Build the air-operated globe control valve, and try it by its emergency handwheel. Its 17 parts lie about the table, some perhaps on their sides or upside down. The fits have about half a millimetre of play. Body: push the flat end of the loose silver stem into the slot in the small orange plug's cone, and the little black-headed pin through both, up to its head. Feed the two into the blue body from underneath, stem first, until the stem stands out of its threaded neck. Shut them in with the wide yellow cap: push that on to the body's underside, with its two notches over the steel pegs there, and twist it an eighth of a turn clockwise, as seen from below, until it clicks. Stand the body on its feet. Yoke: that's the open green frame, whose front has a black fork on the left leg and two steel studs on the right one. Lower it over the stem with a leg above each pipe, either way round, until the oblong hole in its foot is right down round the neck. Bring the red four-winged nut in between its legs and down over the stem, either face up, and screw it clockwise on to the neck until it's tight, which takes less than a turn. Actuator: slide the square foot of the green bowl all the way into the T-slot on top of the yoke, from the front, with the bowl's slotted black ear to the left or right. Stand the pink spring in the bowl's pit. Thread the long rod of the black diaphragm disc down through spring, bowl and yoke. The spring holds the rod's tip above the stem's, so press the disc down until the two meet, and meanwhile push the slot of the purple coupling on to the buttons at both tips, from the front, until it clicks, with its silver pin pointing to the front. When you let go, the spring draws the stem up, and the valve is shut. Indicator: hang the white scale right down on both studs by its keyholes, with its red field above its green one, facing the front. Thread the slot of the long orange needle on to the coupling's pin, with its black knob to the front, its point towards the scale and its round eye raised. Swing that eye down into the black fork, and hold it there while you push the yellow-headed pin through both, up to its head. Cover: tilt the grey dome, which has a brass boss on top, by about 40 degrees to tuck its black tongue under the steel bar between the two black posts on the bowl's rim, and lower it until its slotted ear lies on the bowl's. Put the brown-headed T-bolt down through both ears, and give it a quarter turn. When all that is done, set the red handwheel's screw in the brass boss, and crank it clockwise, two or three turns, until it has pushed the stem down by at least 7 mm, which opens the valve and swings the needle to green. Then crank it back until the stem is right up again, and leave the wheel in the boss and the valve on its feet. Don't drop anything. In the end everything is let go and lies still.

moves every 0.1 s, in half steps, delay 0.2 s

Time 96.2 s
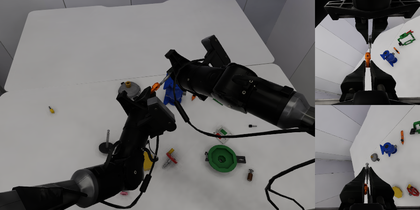C553 R510600355461555574561576475007 L495605343520508598561577481009

R505480507503502506494 L502510496
R504480504503502506494 L500510496
R502480502503500506494 L500510498
R500482502503500506494 L500510498
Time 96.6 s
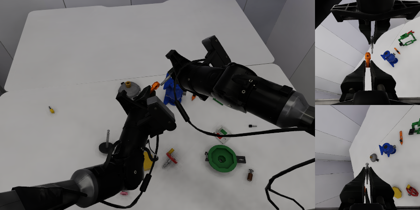C553 R511601355462556574561575474007 L495604343520508598562576481009

R498484502 L500510498
R498488500 L500506498
R498494500 L500504498
R498494500
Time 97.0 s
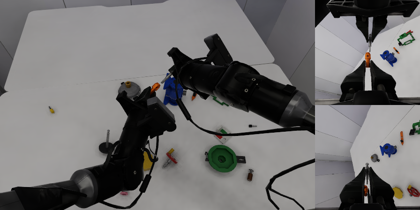C553 R511599356461555574559577475007 L495605343521509597561576480009

hold
hold
hold
hold
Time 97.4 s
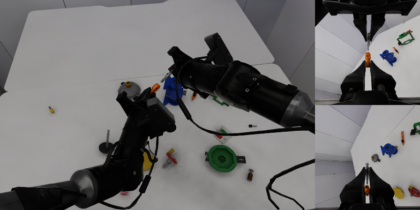C553 R511598356460554574559577475007 L495606343521509597561577480009

hold
R496498498500502498494
R495496493500502496494
R495500491499502494494
R493508489499502492494
R495512491499502492494
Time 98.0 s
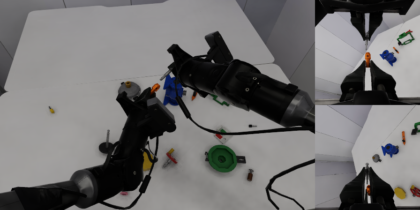C553 R510597355461553575557578475007 L495606343521509597561577480009

R498512496499502494494
R500512498499500494494
R502514500499500494494
R502514500499500494494
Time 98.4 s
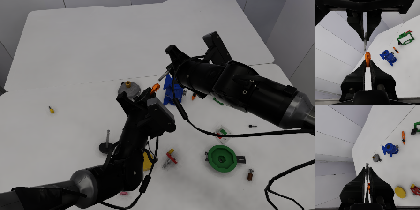C553 R509596355461553576558578475007 L495606343521509597561577480009

R502514498499500494494
R502512498499500494494
R500512498
R500510500
R500506500
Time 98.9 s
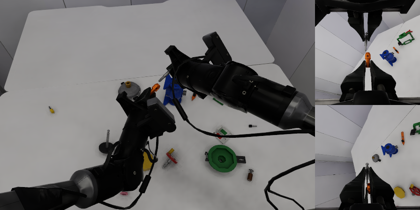C553 R510597354462554575559577475007 L495606343521509597561577480009

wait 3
R500504498
R498506498
R496506496
R496504496
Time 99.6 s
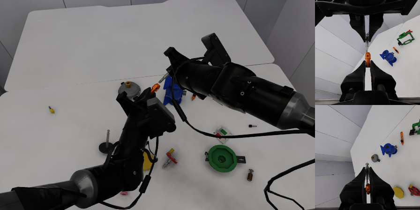C553 R510598354463554575560576475007 L495606343521509597561577480009

R494502495
R494502497
R492502495
R492504495
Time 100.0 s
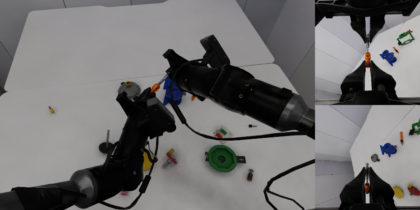C553 R509599354463554575561576475007 L495606343521509597561577480009

R491504493
R491504493
R491504493
R491504493
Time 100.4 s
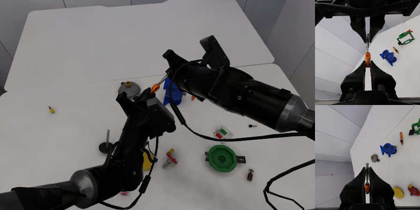C553 R509599354464554576560576475007 L495606343521510597561577479009

R491504493
R491504493
R491504493
R491504493
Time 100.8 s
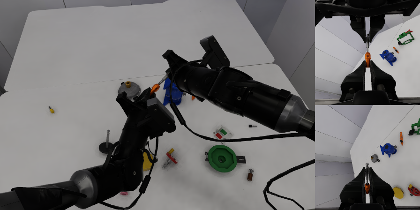C553 R509599354464554576560576475007 L495606343521510597561577479009

R491504493
R492502495
R492502495
R492502495
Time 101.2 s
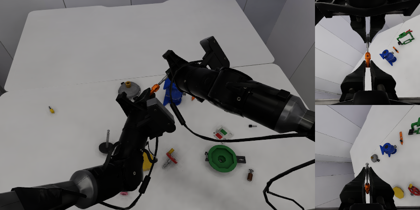C553 R509599354464554576560576474007 L495606343521510597561577479009

R492502495
R492500495
R496500498
R498500500
R498500500498498502494
R500498502
R502500504503496506493
R500500504509492511494 L502496502
R498498504513490513494 L502496502
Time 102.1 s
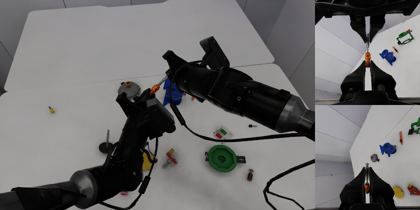C553 R509599354463554576560576475007 L495606343521510597561577479009

R498496504517490514494 L502496502
R498494502509494509494 L502496500
R498492502504498502494 L502496500
R502492500495504493494 L504496500
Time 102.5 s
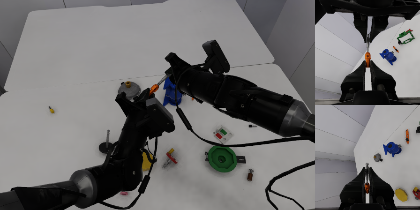C553 R508599354456547577556581483007 L494606343520510597561576479009

R504494498487508489494 L504496500
R504498496482510484494
R503502494478510482494
R503506494480510484494
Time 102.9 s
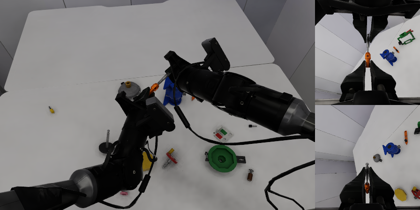C553 R509599354460551576558578478007 L494606343520510597561576480009

R502508496481508486494
R500508498485506490493
R498508500489504493494
R496506500494502497494
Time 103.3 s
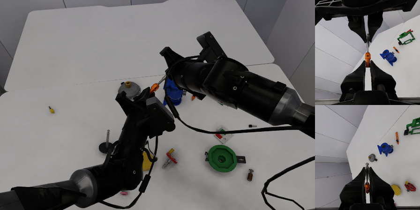C553 R509599354470562573563570467007 L494606343520510597561576480009

R494506501500498502493
R494502501505496507494
R494500499511492511493
R494500495511494513494
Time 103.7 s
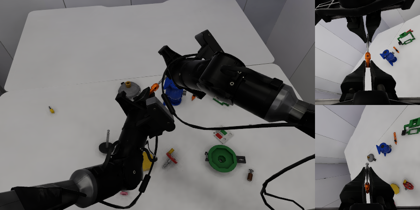C553 R509599354471563572564569466007 L494606343520510597561576480009

R492502495507494511494
R493504493505496509494
R493504491503496506494
R493504491501496506494
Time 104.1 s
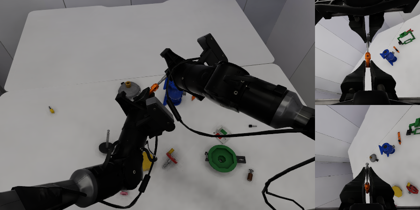C553 R509599354466557575562574472007 L494606343520510597561576480009

R493502493
R493502493
R493502493
R493502493
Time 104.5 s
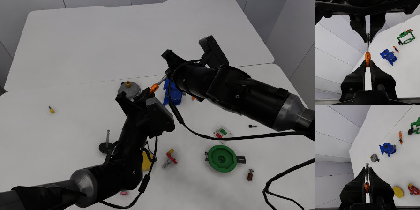C553 R509599354465555575560575473007 L494606343520510597561577480009

R493502493
R493502493
R493502493
R489506493
R485508490
R483508488
R483508488
R481510486 L502496498
R479510486 L502496498
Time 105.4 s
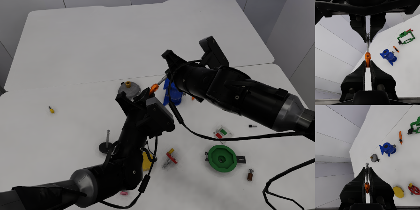C553 R509599354465555576560575473007 L494606343520510597561577480009

R480510484 L502496498
R478510484498494502494 L502496498
R476512483498494502494 L502496498
R476512481498494502494 L502496498
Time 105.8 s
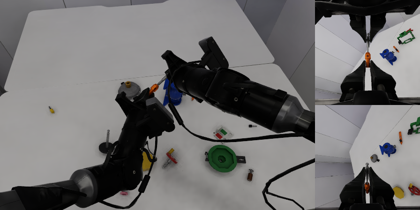C553 R509599354465555576560575473007 L494606343520510597561577479009

R474512481498494502494 L504496498
R472512479498494502494 L504496498
R474512479498494502494 L504494498
R474514481498494502494 L504494498
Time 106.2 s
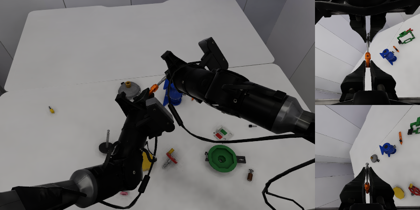C553 R509599354466554577560576473007 L494607343520510597561577479009

R474514481496492502494 L504496498
R474512481496492502494 L504496498
R474512481496492502494 L504496498
R474512481496492504494 L504494498
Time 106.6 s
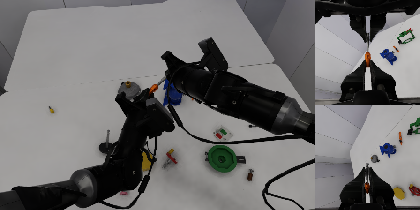C553 R509599353466554577560576473007 L494607343520510597561577479009

R474512481496492504494 L504494498
R474512481496492502494 L504494498
R478510484498492504494 L504494498
R481508488497490506494 L504494498
R483506490499490506494 L504494498
R487502493501488508494 L504492500
R490500497501490508494 L504492500
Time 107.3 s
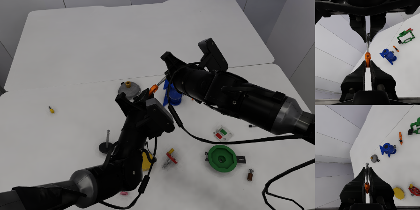C553 R508600353465554577560576474007 L494607343520511597561577479009

R494498499501490508494 L504492500
R496494502501490508494 L504492498
R500492504501492508494 L504492500
R504490504503494506494 L504492500
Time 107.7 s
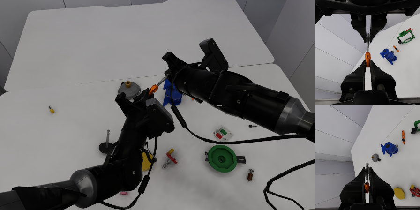C553 R508600354460552575559578477007 L494607343520511597561577479009

R507488507503496506494 L504494498
R511488509504496504494 L504496498
R513488511 L502498498
R513488511
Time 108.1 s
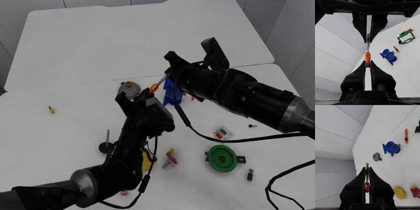C553 R508599354457551574558579480007 L494606343520510598561577480009

R511492509
R511492509
R511492509
R511492509
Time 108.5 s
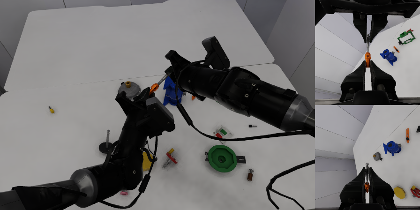C553 R508599354456551574558579480007 L494606343520510597561577480009

R511490509
R511492509
R511492507
R508494505
R508496505
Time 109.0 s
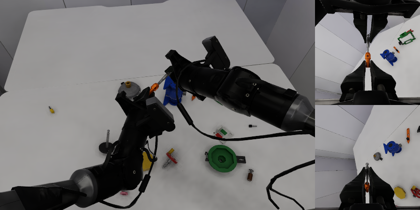C553 R508599354455550574557580481007 L494606343520509597561577480009

R504496502 L496506504
R504496502 L494506503
R504496502 L494506503
R502498502 L494506503
R502498500 L494506503
L494506503
L496506502
L496506502
L498506500
L498506500
L498504500
L500504500
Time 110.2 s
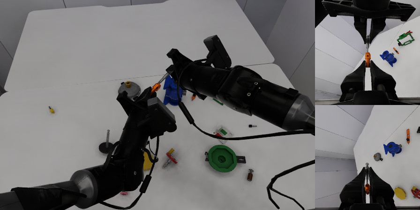C553 R509598355455550574557580480007 L495605343521509597561576480009

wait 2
R511494509
R522488518
R518490516 L503512494493504487492
R507490509 L507520491487506472492
R498490502 L510528485482508462492
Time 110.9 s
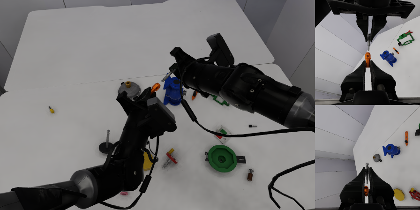C553 R512598357456550574558579480007 L495605343521509597562576480009

R496490500 L512528481480508460492
R496492500 L512528479478508458492
R496492500 L512526479478508458492
R496494500 L510524479478508458492
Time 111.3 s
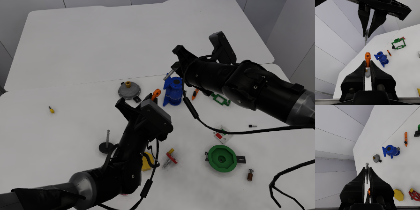C553 R512598357456551574558579480007 L496610341525515596574560471009

R498496500 L510524477478506460492
L508526477476504459492
L508526477474504459492
L507526475474504461492
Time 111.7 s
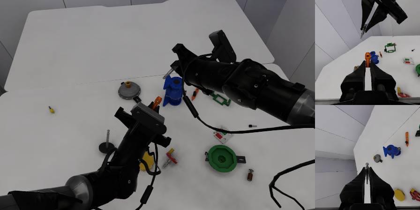C553 R512597357455550574557580480007 L498615338531521593585537463009

L507526475474502461492
R496506520514492501494 L505528474472502463492
R492514539528486503494 L505528472472500463492
R487522545538478506494 L503528472472498463492
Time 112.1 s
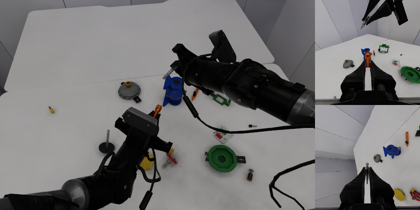C553 R512597357455549574557580481007 L499621334537527589590512459009

R486534541540472504494 L503528472472498463492
R484540522538466506494 L502518480480500476492
R483538508536464506494 L501506488489502487492
R476544481525458509494 L501498494
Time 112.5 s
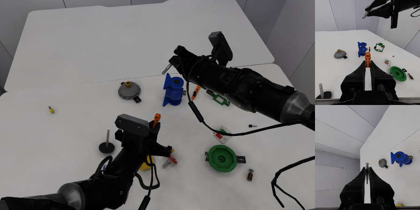C553 R511599365443530576554584507007 L499626330541534584591484462009

R470550461515452508494 L500496496
R470554445503452508494 L501498494
R472554439495456506494 L500496496
R478550443491462505494 L500498496
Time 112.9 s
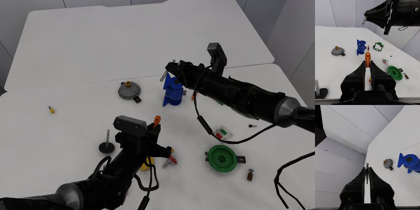C553 R508604363428519566547584527007 L499626330542535584591483462009

R485544450490470503494
R490538459490476503494
R494534465490482503494
R497530472490486501494
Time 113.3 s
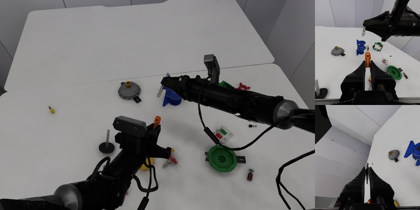C553 R505609354416517551538586534007 L499626329543535583590483461009

R497528474490488501494
R497528476492488501494
R499528476492488501494
R498528478492488501494
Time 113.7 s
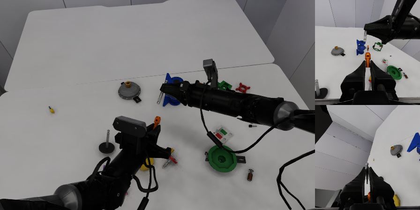C553 R504611351412517544535587534007 L499626329543535583590483461009

R498526480492490499494
R499524486492494499494
R499522490492496499494
R501520492492496499494
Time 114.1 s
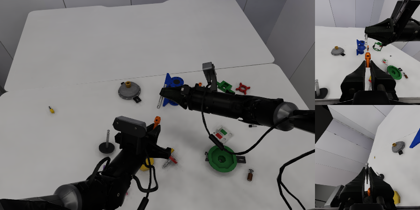C553 R504613348410517540532588535007 L499626329543535583590483461009

R501518492494498499494
R501518494494498499494
R501516494
R501514494
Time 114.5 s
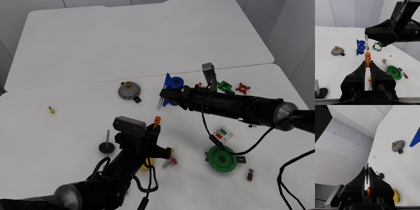C553 R504613348410518539532588534007 L499626329543535583590483461009

R500508496
R500504498
hold
hold
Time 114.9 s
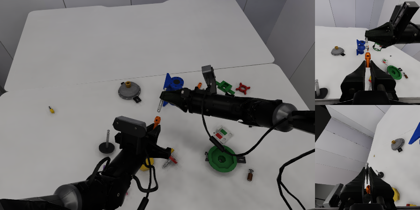C553 R504615347410519538532589532007 L499626329543535583590483461009

hold
R502504498498500496494
R503508494497502490494
R501510490497502492494
R501508490499504494494
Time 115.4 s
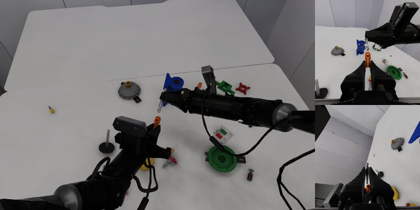C553 R504616347410520537533589531007 L499626329543535583590483461009

R499502492
R496496496
R498492500
R500492502
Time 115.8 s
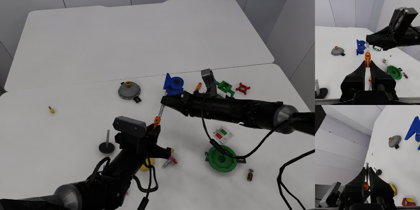C553 R504618345410523537536589530007 L499626329543535583590483461009

R500492502
R500492502
R498494502
hold
hold
